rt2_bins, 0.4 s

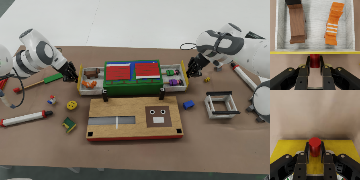R 660 -294 51, -3 36 -93, -100 -9 -1, 23. L 603 346 49, 3 -36 -93, -100 -9 0, 23. Camera -2 -10 827, 57 2 -82, 4 -100 0

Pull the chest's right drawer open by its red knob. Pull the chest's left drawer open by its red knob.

0 127 129 128 129 128 128 128 128 128 128 128 127 128 127
